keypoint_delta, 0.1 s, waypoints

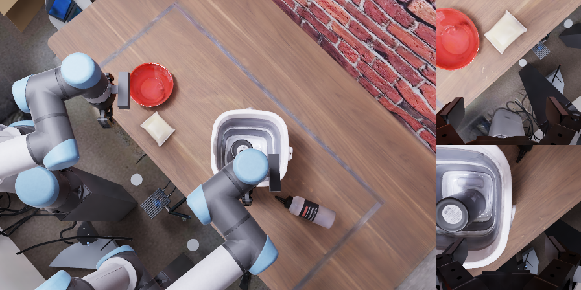R 72 1165 115, 0 100 -1, 3 -1 -100, 85. L -301 1161 324, 0 100 -2, 1 -2 -100, 85. Camera 1465, 0 98 18, 100 0 0

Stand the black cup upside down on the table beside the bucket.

R512531596498502498498500498 L500500500
